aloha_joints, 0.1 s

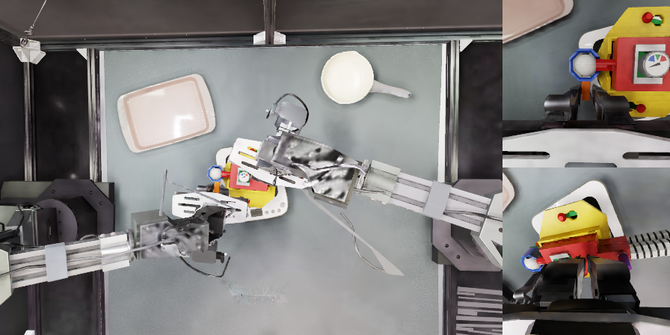R joints -19 24 -8 12 67 88, 112 16 122, -16 19 -97, -36 -93 -12, 0. L joints 4 11 25 18 54 87, 76 116 74, 25 2 -97, -10 -99 -5, 11. Camera 149 -1 773, -3 6 -100, 0 -100 -6
[0.068, 0.195, 0.440, 0.314, 0.948, 1.517, 0.20, -0.328, 0.424, -0.147, 0.213, 1.168, 1.538, 0.00]

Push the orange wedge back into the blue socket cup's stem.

[0.071, 0.196, 0.439, 0.314, 0.949, 1.520, 0.47, -0.347, 0.443, -0.124, 0.185, 1.175, 1.547, 0.00]
